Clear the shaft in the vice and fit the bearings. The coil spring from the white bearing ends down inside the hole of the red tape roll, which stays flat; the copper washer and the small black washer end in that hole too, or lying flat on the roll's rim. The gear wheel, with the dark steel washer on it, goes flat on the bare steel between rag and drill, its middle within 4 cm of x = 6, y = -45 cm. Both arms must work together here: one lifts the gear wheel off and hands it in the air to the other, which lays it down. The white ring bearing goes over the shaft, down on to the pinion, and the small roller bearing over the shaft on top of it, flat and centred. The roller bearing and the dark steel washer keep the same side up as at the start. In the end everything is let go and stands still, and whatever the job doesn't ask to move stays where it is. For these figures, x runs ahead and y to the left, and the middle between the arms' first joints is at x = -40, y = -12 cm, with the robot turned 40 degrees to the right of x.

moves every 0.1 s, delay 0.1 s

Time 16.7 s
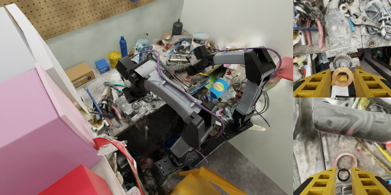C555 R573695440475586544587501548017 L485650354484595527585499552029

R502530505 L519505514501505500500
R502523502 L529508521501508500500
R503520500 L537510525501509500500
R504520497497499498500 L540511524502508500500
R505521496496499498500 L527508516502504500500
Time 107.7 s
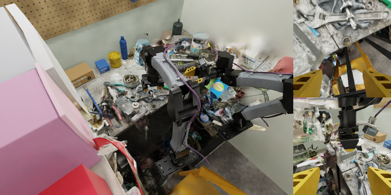C555 R550646381403509478478502598065 L508666378500600507599499515054

L509534516514519501500
L507519517515516501500
L506518517516515501500
L506521516516515501500
L507529511514515500500
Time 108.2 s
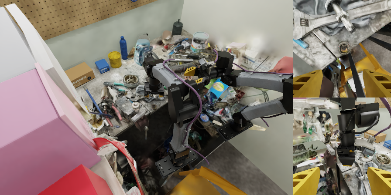C555 R550646381403509478478502598065 L510682379502599510600498499054

L505519512512512500500
L502514512512509500500
L499512511512506500500
L500516505510505500500
L499514503509504499500
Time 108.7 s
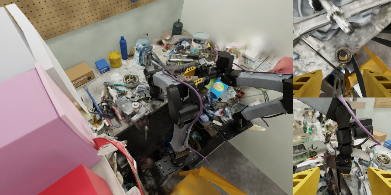C555 R550646381403509478478502598065 L512693378503599513599498489054

L499508506509503500500
L498505507509503500500
L497504506508502499500
L498505504507502499500
L498505504507502499500
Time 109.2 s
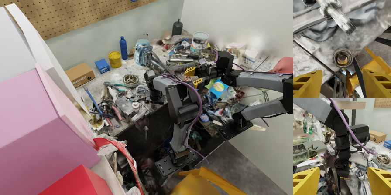C555 R550646381403509478478502598065 L512698377503599515599499488054

L499507502506502499500
L498507502506502498500
L498505503506502498500
L499503504506502498500
L500502504505502498500
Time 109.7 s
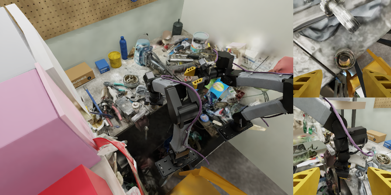C555 R550646381403509478478502598065 L511700377502599516599500488054

L501502503505502498500
L501502503505502498500
L501502503505502498500
L501500502504502499500
L500497503504501499500
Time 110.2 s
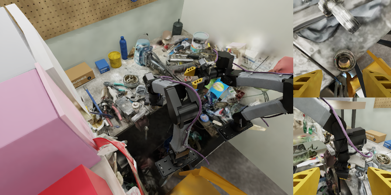C555 R550646381403509478478502598065 L511702377504598518599499487054

L500496503
L500496502
L500496501
L500496500
L500497500
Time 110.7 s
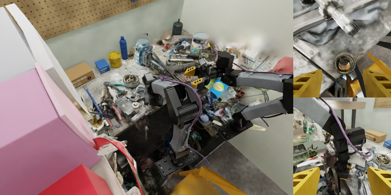C555 R550646381403509478478502598065 L511702378505598520599498486054

hold
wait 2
L503505501
L505509502
L506513503
L505515503
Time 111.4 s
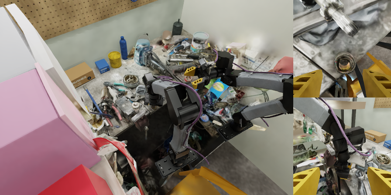C555 R550646381403509478478502598065 L511702378505598522599498486054

L505513504
L504515503
L504517502
L504517501497499500500
L504519500496499500500
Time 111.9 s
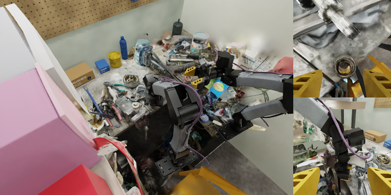C555 R550646381403509478478502598065 L511703379504597524599500486054

L504521500496499499500
L503521499496499499500
L503519498496499499500
L503515499496499500500
L503514499497499500500
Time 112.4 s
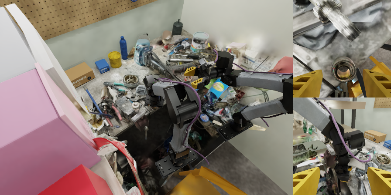C555 R550646381403509478478502598065 L512705379504597524599499485054

L503514499496499500500
L503513499496499499495
L502511498496499500495
L500506499498499500492
L499501500500499501492
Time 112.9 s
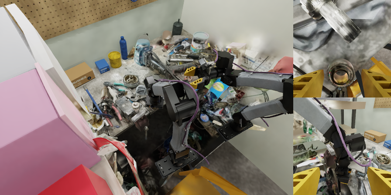C555 R550646381403509478478502598065 L513708378505598521599498486049

L498500501500500501492
L499500500500500501492
L500500499500500500492
L500500500500500500492
L500500500500500500492
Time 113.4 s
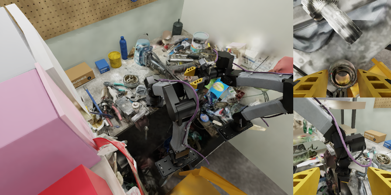C555 R550646381403509478478502598065 L513708379505598521599498486037

L500500499500500500495
L500500499500500500506
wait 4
L500490500
L500480500
L500466501
L500452502
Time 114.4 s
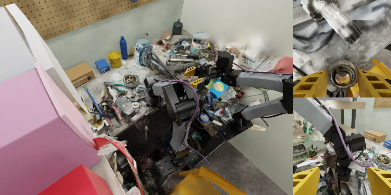C555 R550646381403509478478502598065 L513708378505598520599498486037

L498435504503497501500
L498425503505494502500
L498419497505490501500
L499418492504488500500
L498418486504486500500
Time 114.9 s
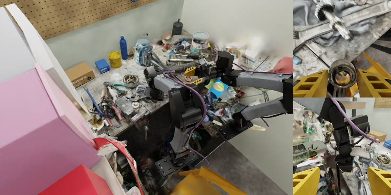C555 R550646381403509478478502598065 L512688380503597525600499492037

L496419483504484500500
L489424473504483500500
L483429465504482500500
L477444457503482500500
L475456455503484500500
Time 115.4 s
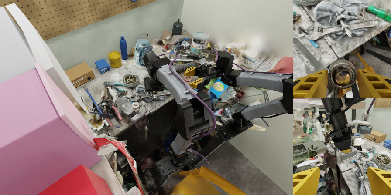C555 R550646381403509478478502598065 L508663376498595530600500510037

L481468461503488501500
L481475463504490501500
L479478464505492502500
L481482466505493501500
L486488468504496501500
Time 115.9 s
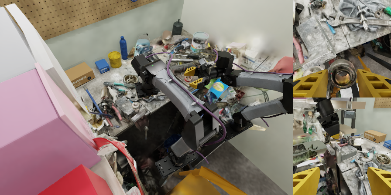C555 R550646381403509478478502598065 L497655362490595531596501529037

L492492473504499499500
L493493476504500499500
L495491480504500500500
L498491484505501500500
L500490487505501500500
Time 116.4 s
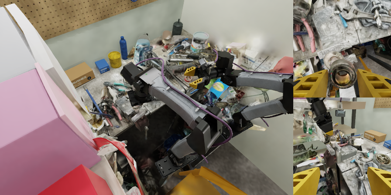C555 R550646381403509478478502598065 L490655352487594531593500536037

L501490488505501500500
L501490490505502500500
L502490490504502500500
L501490491504501501500
L502490491504501501500
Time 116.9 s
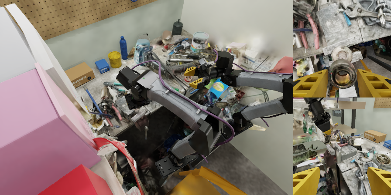C555 R550646381403509478478502598065 L488655349487594532592500538037

L504490493504502500500
L505490495504502500500
L507490497504503500500
L507490497504502500500
L507490497504502500500
